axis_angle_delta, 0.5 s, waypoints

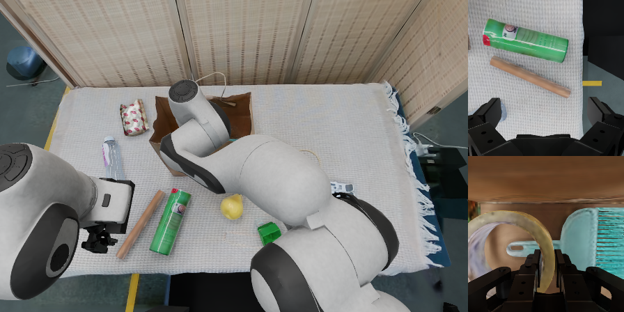R 635 119 95, 9 1 -100, 7 -100 0, 13. L 325 253 308, 0 1 -100, -100 -1 0, 85. Camera 233 -19 903, 40 2 -91, 5 -100 0

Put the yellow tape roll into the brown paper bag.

right position: 0.1 0.2 -1.5; rotation: -0.44 -0.74 -0.50 0.3; gripper: 0.0
